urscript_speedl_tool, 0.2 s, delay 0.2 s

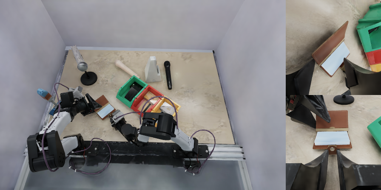R -181 913 353, -68 7 73, 73 1 68, 19. L -281 908 408, 43 68 59, 76 -63 17, 63. Camera 950, 1 88 48, 100 -1 0

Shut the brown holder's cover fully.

speedl(in_tool([0.004, 0.001, 0.001, -0.01, -0.01, 0.00]), a=5) # right
rq_move(240) # right
speedl(in_tool([0.004, -0.003, 0.004, 0.11, 0.03, -0.03]), a=5) # left
rq_move(72) # left
